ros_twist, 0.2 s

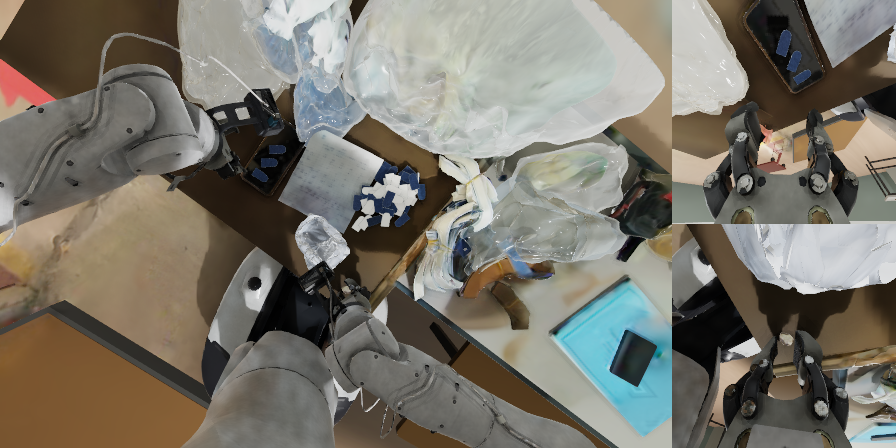R 174 -36 12, 6 12 -99, 88 -47 0, 22. L 359 291 128, 2 -3 -100, -69 -73 1, 61. Camera 369 78 728, -8 -3 -100, 42 -91 0

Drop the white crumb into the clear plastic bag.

right_twist: {linear: {x: 0.000, y: -0.001, z: 0.001}, angular: {x: 0.02, y: -0.01, z: 0.00}}
right_gripper: {position: 0.017}
left_twist: {linear: {x: -0.086, y: 0.226, z: 0.063}, angular: {x: 0.00, y: 0.02, z: 1.17}}
left_gripper: {position: 0.063}
